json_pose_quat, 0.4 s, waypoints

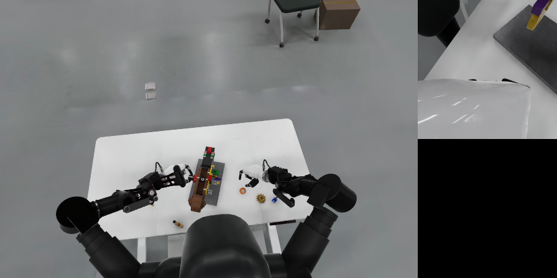R 379 -175 125, -37 49 -79, 85 53 -7, 37, tips -59 130 185, -67 183 196, -55 135 143, -77 133 138, -98 136 136. L 388 71 216, -21 -62 -76, 96 -27 -4, 19, tips 24 137 190, 30 175 202, 30 137 150, 52 135 148, 72 138 148. Camera 2 -7 1229, 50 -1 -87, -6 -100 -2
{"right": {"position": [0.379, -0.175, 0.125], "rotation": [0.297, -0.470, -0.822, -0.127], "gripper": 0.037, "thumb": [-0.059, 0.130, 0.185], "index": [-0.067, 0.183, 0.196], "middle": [-0.055, 0.135, 0.143], "ring": [-0.077, 0.133, 0.138], "little": [-0.098, 0.136, 0.136]}, "left": {"position": [0.388, 0.071, 0.216], "rotation": [0.193, 0.743, 0.572, -0.290], "gripper": 0.019, "thumb": [0.024, 0.137, 0.190], "index": [0.030, 0.175, 0.202], "middle": [0.030, 0.137, 0.150], "ring": [0.052, 0.135, 0.148], "little": [0.072, 0.138, 0.148]}}

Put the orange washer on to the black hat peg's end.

{"right": {"position": [0.373, -0.185, 0.070], "rotation": [0.155, -0.323, -0.932, -0.054], "gripper": 0.052, "thumb": [-0.060, 0.128, 0.186], "index": [-0.068, 0.188, 0.196]}, "left": {"position": [0.388, 0.070, 0.215], "rotation": [0.193, 0.743, 0.571, -0.291], "gripper": 0.000, "thumb": [0.024, 0.136, 0.191]}}
